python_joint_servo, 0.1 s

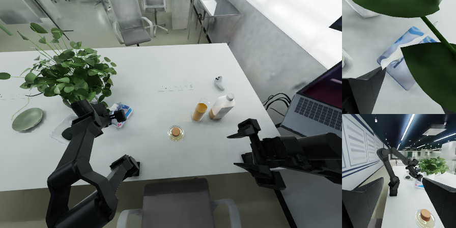R joints 72 13 21 -2 -14 1, 31 -76 293, 6 99 10, 100 -6 0, 70. L joints 31 67 35 -22 10 14, 270 437 86, 59 15 -80, 24 -97 0, 69. Camera -1 114 603, 46 -3 -88, -7 -100 0
right.servo_j([1.253, 0.231, 0.372, -0.030, -0.249, 0.024])
right.gripper.move(0.070)
left.servo_j([0.541, 1.171, 0.618, -0.390, 0.179, 0.237])
left.gripper.move(0.069)

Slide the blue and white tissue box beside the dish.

right.servo_j([1.256, 0.248, 0.376, -0.035, -0.249, 0.023])
left.servo_j([0.525, 1.227, 0.619, -0.326, 0.165, 0.218])
left.gripper.move(0.070)
